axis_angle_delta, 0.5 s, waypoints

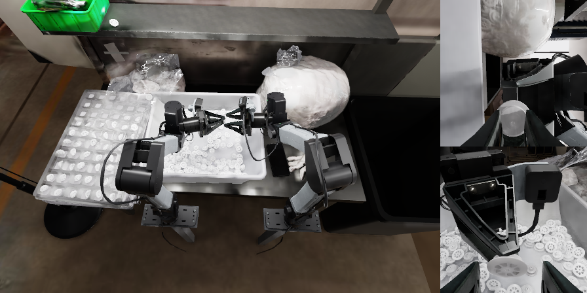R 321 21 194, 11 98 -18, 99 -11 -3, 46. L 320 49 194, 30 -95 -9, 2 -9 100, 20. Camera -178 38 901, 48 1 -88, 4 -100 0

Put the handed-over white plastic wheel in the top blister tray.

right position: -1.3 -10.3 3.4; rotation: -0.38 0.44 -0.81 26.5; gripper: 4.6
left position: 2.0 13.8 2.1; rotation: 0.58 -0.34 0.74 22.0; gripper: 1.5
